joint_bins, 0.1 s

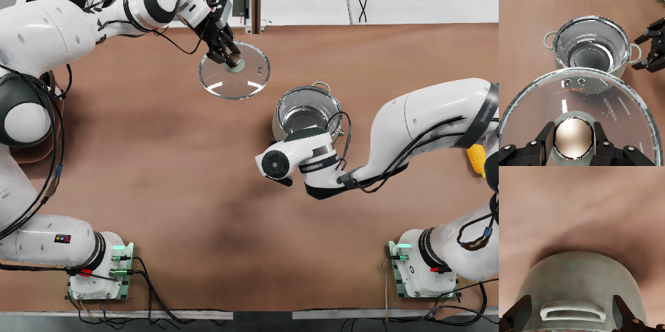R joints 33 16 30 -130 -57 127 -49, 337 -120 115, 49 -26 -84, 43 90 -3, 90. L joints -6 24 -28 -92 -24 121 85, 559 79 312, -14 -54 -83, -97 24 1, 46. Camera -96 20 1060, 36 2 -93, 0 -100 -2

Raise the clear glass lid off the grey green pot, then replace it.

128 128 128 128 128 128 128 255 128 128 129 128 128 128 129 18
